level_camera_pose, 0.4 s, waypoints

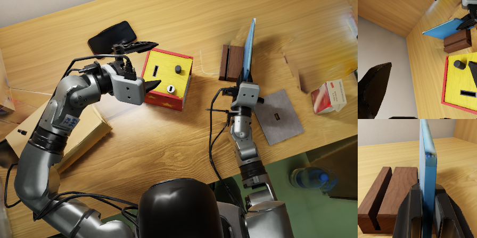R 180 892 302, 13 7 99, 99 -1 -13, 8. L -51 684 249, 83 36 43, 2 75 -66, 81. Camera 942, 0 98 19, 100 0 0
R545723325513507599599499487008 L487671312583536543502575434081

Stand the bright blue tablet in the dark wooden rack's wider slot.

R545725326512507599599499488000 L487671312583536543502575434082
